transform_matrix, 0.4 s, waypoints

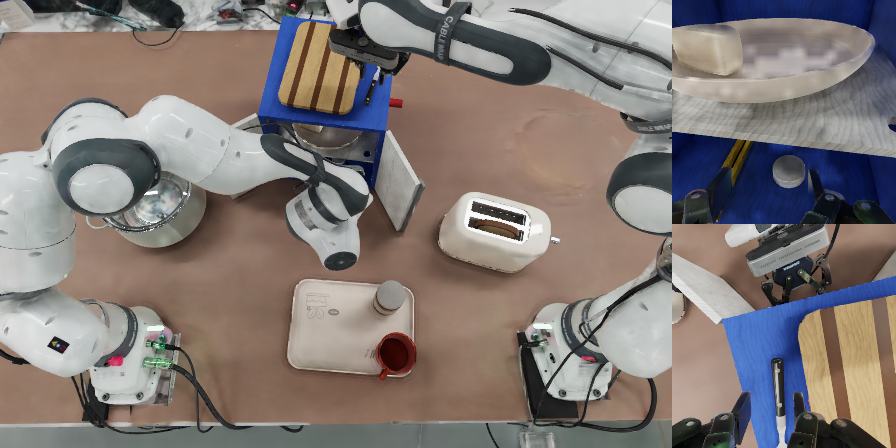R 490 -54 365, 2 0 -100, 36 93 0, 36. L 431 26 85, 89 4 -46, 4 -100 -2, 63. Camera -89 23 1036, 35 0 -94, -1 -100 0
right matrix: -0.932 0.361 0.022 0.490 0.361 0.932 -0.004 -0.054 -0.022 0.005 -1.000 0.365; gripper: 0.036
left matrix: 0.457 0.035 0.889 0.431 -0.001 -0.999 0.040 0.026 0.889 -0.020 -0.457 0.085; gripper: 0.063

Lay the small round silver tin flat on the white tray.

right matrix: -0.946 0.325 -0.004 0.496 0.325 0.946 -0.004 -0.053 0.002 -0.005 -1.000 0.365
left matrix: 0.452 0.011 0.892 0.437 0.003 -1.000 0.011 0.015 0.892 -0.002 -0.452 0.066; gripper: 0.062
